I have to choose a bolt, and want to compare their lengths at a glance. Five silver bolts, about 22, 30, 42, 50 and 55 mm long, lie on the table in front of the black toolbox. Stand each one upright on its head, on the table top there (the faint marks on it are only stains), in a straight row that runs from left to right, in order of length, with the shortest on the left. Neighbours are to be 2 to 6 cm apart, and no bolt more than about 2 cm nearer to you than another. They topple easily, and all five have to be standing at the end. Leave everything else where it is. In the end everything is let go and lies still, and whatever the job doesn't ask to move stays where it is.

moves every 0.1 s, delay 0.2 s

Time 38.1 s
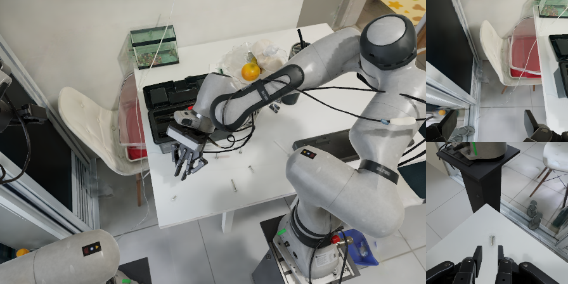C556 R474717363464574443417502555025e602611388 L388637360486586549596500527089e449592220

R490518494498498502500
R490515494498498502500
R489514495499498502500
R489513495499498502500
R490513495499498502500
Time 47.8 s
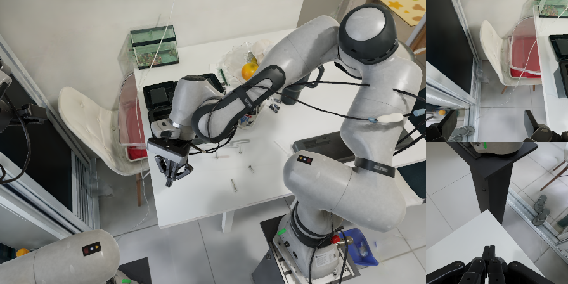C556 R467710358479588456408498540004e586598385 L388637360486586549596500527089e449592220

R517490532530495487496
R517492533531495488496
R517494534531495489496
R517495534531495490496
R517497534531495490496
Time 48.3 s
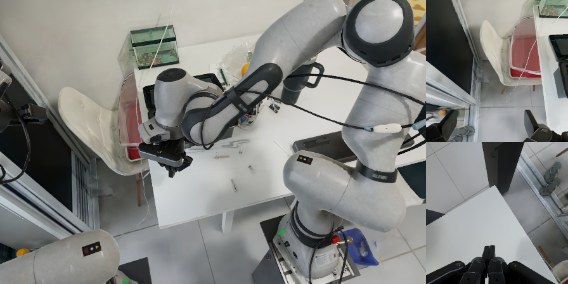C556 R469706364493598481405499531004e578583373 L388637360486586549596500527089e449592220

R518498533531495491496
R519501532531495492496e478472450
R519502531531495493496e478475449
R519505530530495494496
R518506529530495495496
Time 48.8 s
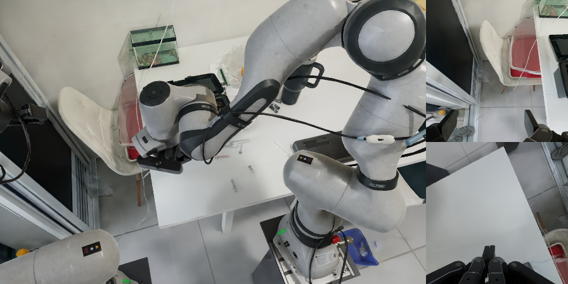C556 R472703372502599513402499520004e570572358 L388637360486586549596500527089e449592220

R517508528530495496496
R516510526530494498496
R515513525529494499496
R514516524529493499496
R514520523529493500496
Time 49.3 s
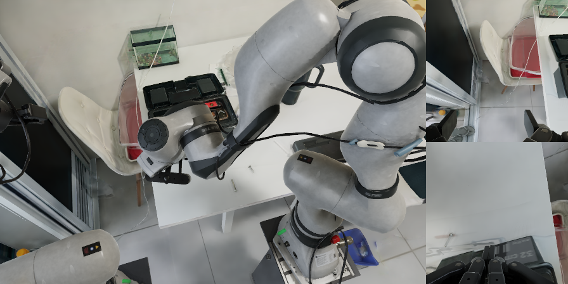C556 R476705379505588547400500510004e558568337 L388637360486586549596500527089e449592220

R513523523531493500496
R513529522532493500496
R515536522532493500496e418559375
R515542520525495500496e426564400
R515543517517497500496
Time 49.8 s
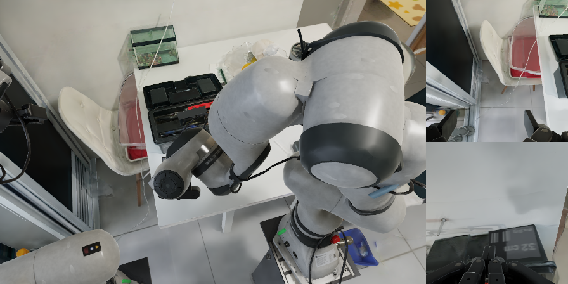C556 R478711382499571570400498500004e541571310 L388637360486586549596500527089e449592220

R512539515509499500496
R506532513505500501496
R504526511
R503522509
R504517507
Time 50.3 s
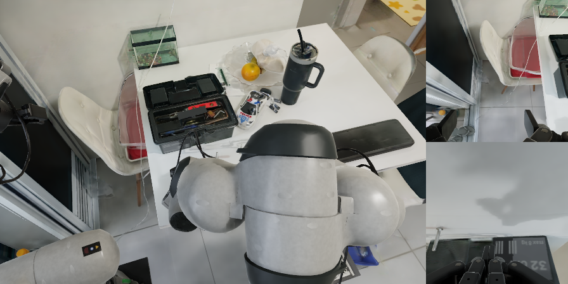C556 R481724384497559581400500496004e524588287 L388637360486586549596500527089e449592220

R504515506
R505515505
R505514505
R505514505
R505514505
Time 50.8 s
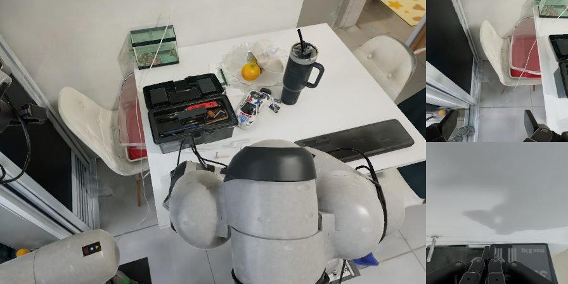C556 R481727385497558581400500496004e520592285 L388637360486586549596500527089e449592220

R505513505
R506513505
R506511505
R506509505
R506508505
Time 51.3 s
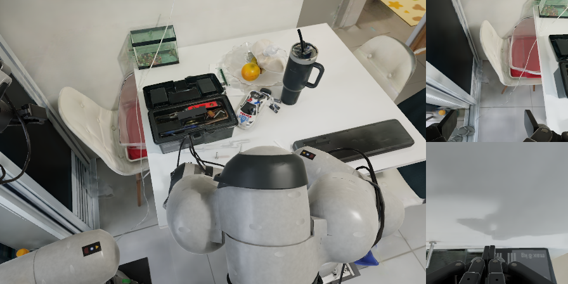C556 R481729385496558581400500496004e519595284 L388637360486586549596500527089e449592220

R506508505
R506508504
R506506504
R504504503
R501502501
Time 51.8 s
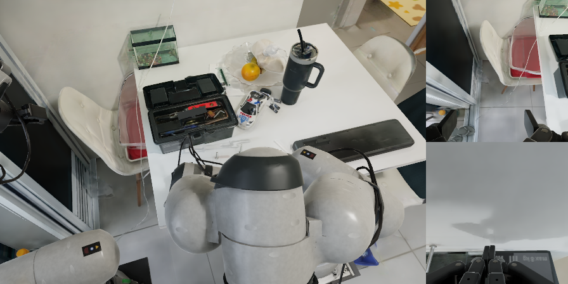C556 R482731386497559581400499497004e518595284 L388637360486586549596500527089e449592220

hold
hold
hold
hold
hold
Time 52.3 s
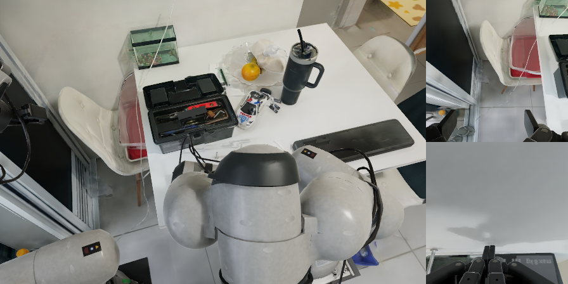C556 R482732386497560580400498497004e517596285 L388637360486586549596500527089e449592220

hold
R500499500501499500521 L500500500500500500460
R500499500501499500521 L500500500500500500460
R500499500501499500520 L500500500500500500460
R500499500501500500511 L500500500500500500460
L500500500500500500461
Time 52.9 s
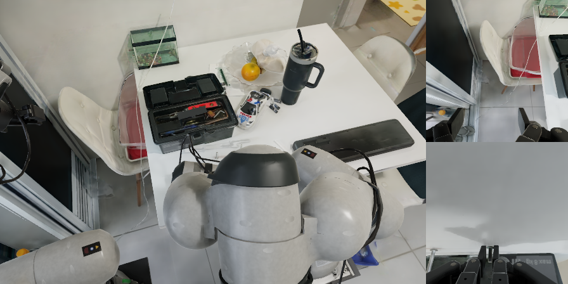C556 R482732386497559581400499497024e517596285 L388637360486586549596500527059e449592220

L500500500500500500471
L500500500500500500481
L500500500500500500492
hold
hold
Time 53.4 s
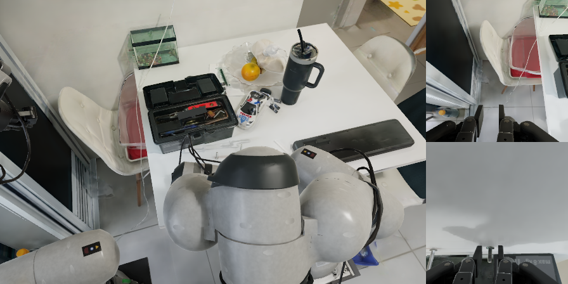C556 R482732386496559581400499496025e517596285 L388637360486586549596500527024e449592220

hold
hold
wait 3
R501493494
R501488488
R501475485497505499500
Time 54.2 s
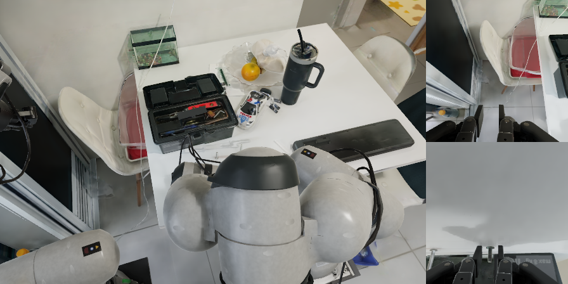C556 R482731386497558581400498498025e518594285 L388637360486586549596500527024e449592220

R502463484493511498500
R509459486488518498500
R516461487483522499500
R525466488480524500500
R529470490479525501500
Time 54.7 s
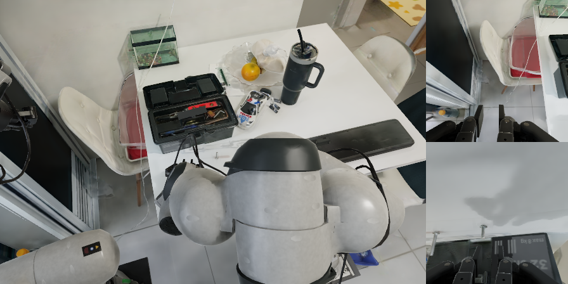C556 R480720385507558581401496512025e525586290 L388637360486586549596500527024e449592220

R531473491479525502500
R531475492479525503500
R531476493480525505500
R530476494481525506500
R526477494482522507500 L509503511498500499500
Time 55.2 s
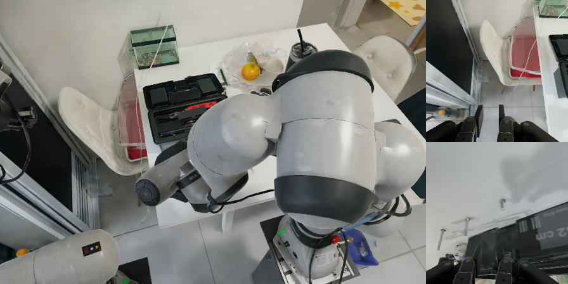C556 R491708385531571564412496547025e541571313 L388637360486586549596500527024e448592221

R523479494484520507500 L519506522496500499500
R520481494485518508500 L527508532495500498500
R519481496487518509500 L536511535493500497500
R518480498489517510500e566501559 L541513534492500496500
R518478501490517511500e567505552 L544515531491499496500
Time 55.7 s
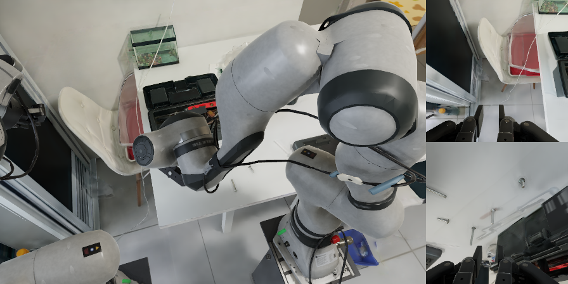C556 R500702385541579546425500566025e556566331 L394639365486588545596502527024e447588224

R519476503492517511500 L546516526491499495500
R521476504493517511500 L547517521490499495500
R523476503493517511500 L549517517490499495500
R525475504494517511500 L550517513489499495500
R528475504495517512500 L550518511489499494500
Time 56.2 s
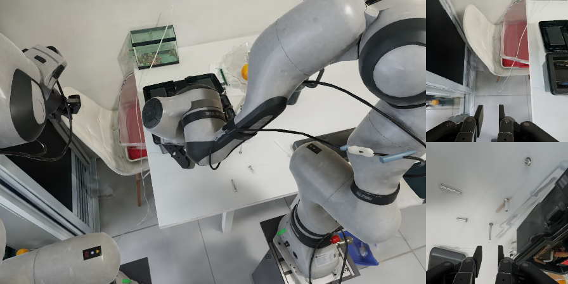C556 R510694388543585529444501583025e576567344 L411646373488593534596503526024e444579233

R530475504495517512500 L550518510489499494500
R533474505496516513500 L550519508490499494500
R536472507496516513500 L550519507490499495500
R538471508497516513500 L551520506490499495500
R528478505499512511500 L538514505492499496500
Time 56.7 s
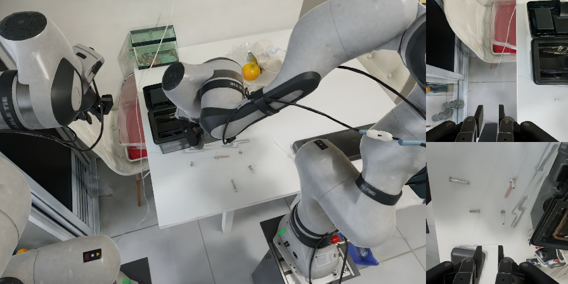C556 R523686390541590515463502593025e597573348 L428653376492597523597502526024e442574241

R528479506500508509500e558525487 L538514504492499496500
R531478507501505507500e553525482 L539514503492499496500
R536476510502504505500 L544517503491499495500
R530480510502502505500 L538514502492499496500
R532479512502500505500 L538515502492499496500
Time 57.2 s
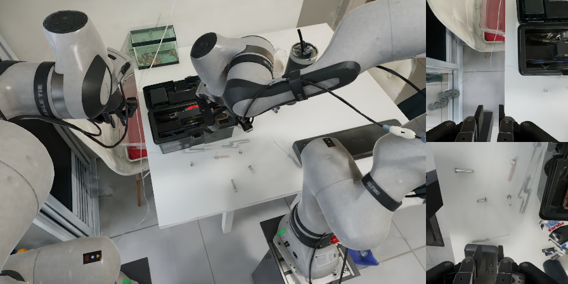C556 R534679392536593507474502597025e614580344 L441660377494599515597502526024e441570249

R536478514502498504500 L540516502492499496500
R541476516503497503500 L545518501491498495500
R533480514503497503500 L538515501492499496500
R534480514503497504500 L539516500492499496500
R537479515503497503500 L540517500491499496500
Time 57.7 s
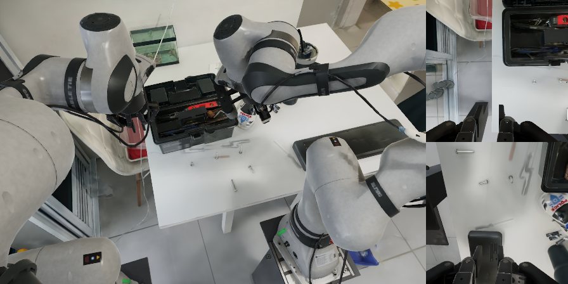C556 R546672395536593506476503597025e624585338 L452665377496600507597502526024e440567257

R542477517503497503500 L544519500491498496500
R535480515503497503500 L537515500492498496500
R536479516503497503500e524521469 L538517500492499496500
R538477517503497502500e521521468 L540518499491499496500
R543475519504497502500 L544520499491499496500
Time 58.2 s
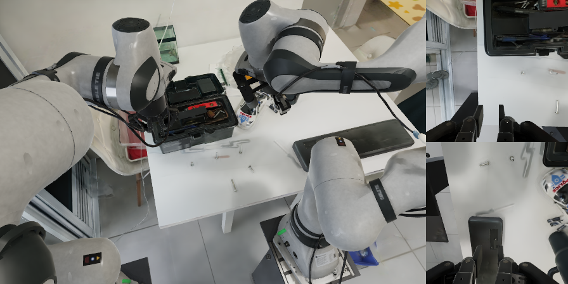C556 R559666398534594506475503597025e633592329 L465673377498600499597502526024e439565268

R536478517504498501500 L537516499492499496500
R537477517504498502500 L538518499492499496500
R539476518503498502500 L538519499492498496500
R544474520503498501500 L542522499491498496500
R537477518503498501500 L535518500493499497500
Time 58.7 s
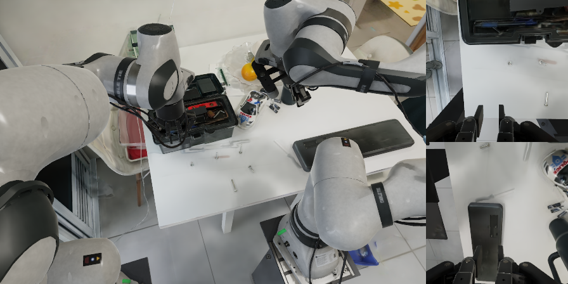C556 R570661401534594506475503597025e637596322 L476679376501600491597502526024e438564279

R539477518503498501500 L535520501493499497500
R541477518504498501500 L535522502493499498500
R546475519504498501500e507513475 L538525503493500498500
R539479516503498501500e505511478 L532521504495500499500
R541478516503498501500 L533523504495500498500
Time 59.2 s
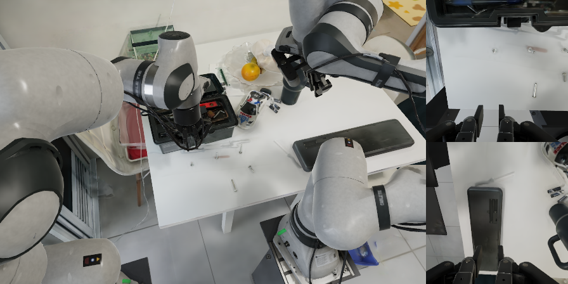C556 R583654406534594507475502597025e640600316 L488686373504598481596501526024e436565292

R543477517503498500500 L533525503494500498500
R547475519503498500500 L536528502494500498500
R539479516503499501500 L530523503495500499500
R541480517 L531526502495499499500
R544480517 L532528502494499498500
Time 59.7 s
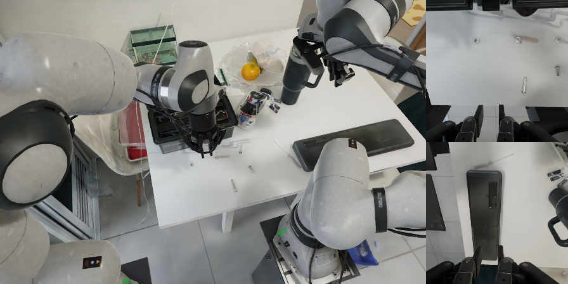C556 R597647410533594507475502597025e641602310 L500696372506596472597501526024e435570307

R549479519e501505487 L535531501494499498500
R541482516e500504489 L528526502495500499500
R529487512 L527530501495500499500
R518491508 L526534501495500499500
R511494507502498499500 L526536501495500498500
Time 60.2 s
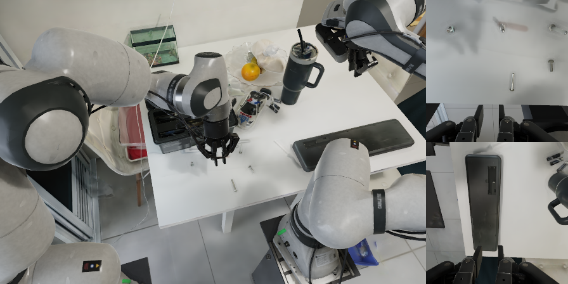C556 R608643413532594507475501597025e641604308 L509705370508593465597501526024e436576320

R510495507502498499500 L522530502496500499500
R510495507502498499500 L517529502
R510495507503499499500 L512525503499499500500
R508495506 L509523502
R505497504 L507520502
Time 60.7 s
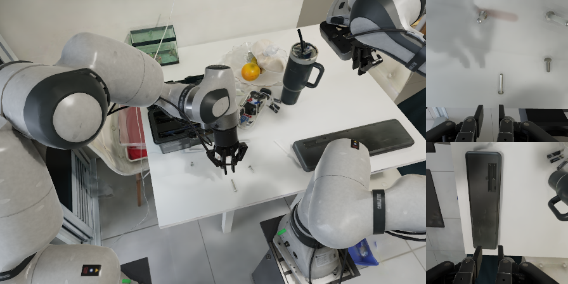C556 R610642414533594508474501597025e641604307 L517715368510591459597501526024e438583330

R502499502 L505517503
L504514503
L503512504501500501500
R498500501 L503511504
L503511504
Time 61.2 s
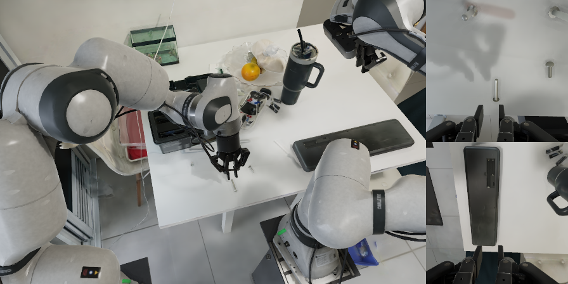C556 R611641415533594509474500597025e641604307 L519722366511590458596501527024e439587334

L503511504
L502509504
L501506504
L500504505
L500502505
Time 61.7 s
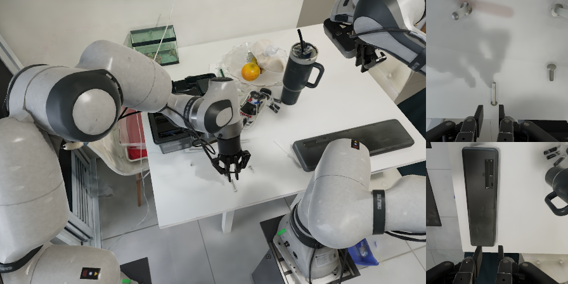C556 R611641415532594510474499596025e641604307 L520724366511590457596501527024e440589335

L499502506
L499502505
L499502504
L500501502
hold
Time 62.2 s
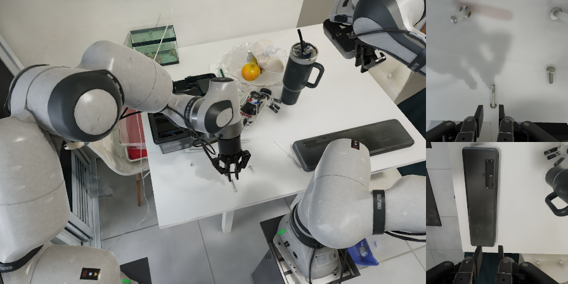C556 R611641415532594510473499596025e641604306 L520725367510590459596501527024e440589336

hold
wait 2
L500505498500502500500
L501510495500503500500
L502516495
L503519495
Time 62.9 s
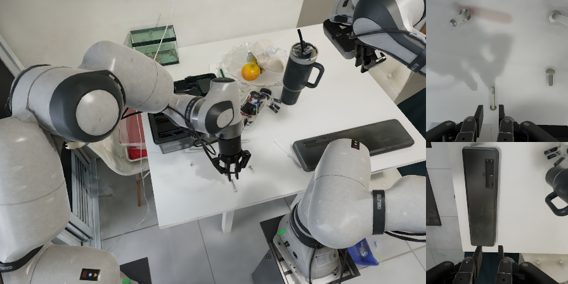C556 R611641415533594510473499596025e641604306 L519726367509591459597502525024e441590336

L502517496
L501515498
L501512499
L501509500
L501507500
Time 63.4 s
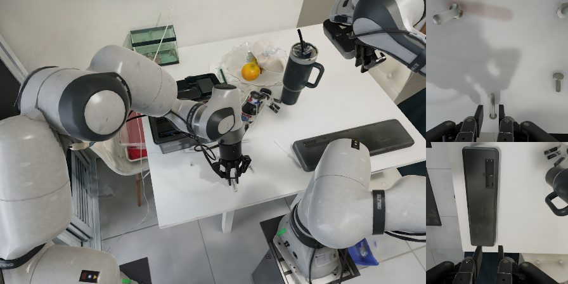C556 R611641415533594510473499596025e641604306 L520731366509591459597502525024e442592338

L502506500
L502506500
L502505500
L501505500
L501505500
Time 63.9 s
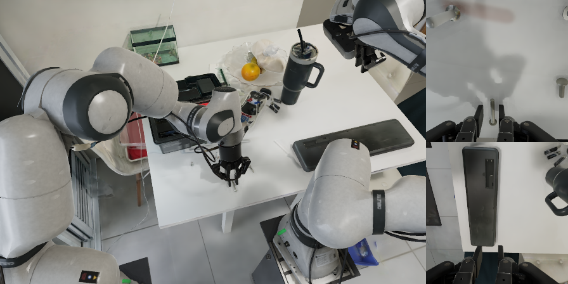C556 R611641415533594510473499596025e641604306 L520733366509591459597502525024e442593339

L501505500
L501506500
L501506500
L501506500
L501506500
L501506500
L501506500
L501506500
L501506500
L501506500
L501506500
L501506500
L501506500
L501506500
L501506500
L501504500500501500475
L501501500500501500475
L500501500499501500478
L498501498499500500489
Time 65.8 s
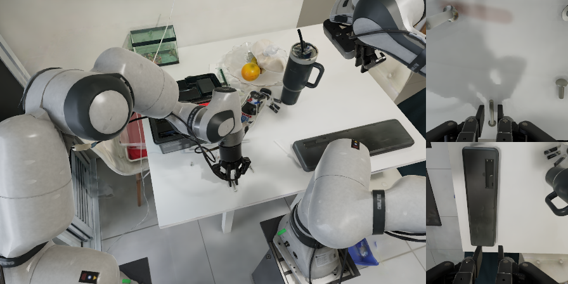C556 R611641415533594510474499596025e641604306 L521733366509591460597501524007e443593339

L497485498499500500495
L497468498499500500495
L497468498499500500495
L497470496
L496476493
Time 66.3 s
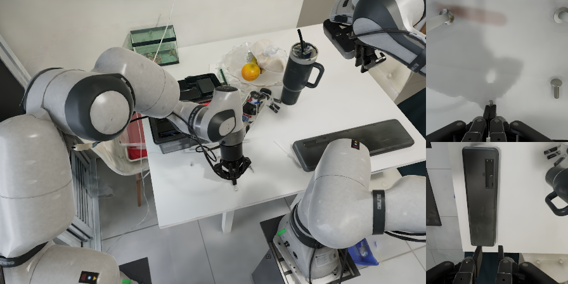C556 R611641415533594510474499596025e641604306 L521731367509591460597501524004e443593338

L496482491497499500495
L496486490496499499495
L496487490496499499496
L496488492497499499496
L496491494
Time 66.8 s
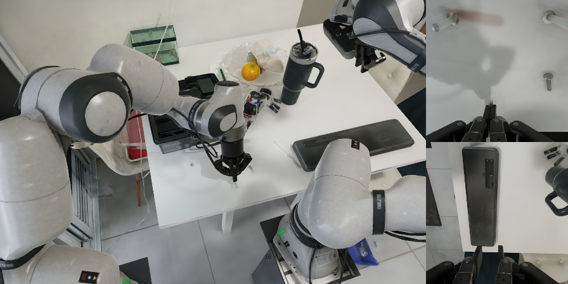C556 R611641415533594510474499596025e641604306 L521727367509591459597502524004e442590336

L497494496
L498498497
hold
hold
L502502501
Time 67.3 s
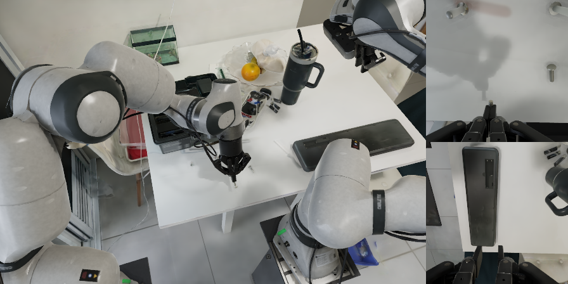C556 R611641415533594510474499596025e641604306 L520725365509591458597502525004e441589335

L502501502
L502501502
L502501502
L502501502
L502501502
L502501502
L501485508508501502496
L499468514516502504496
L497458518524503506496
L492454519529504509496
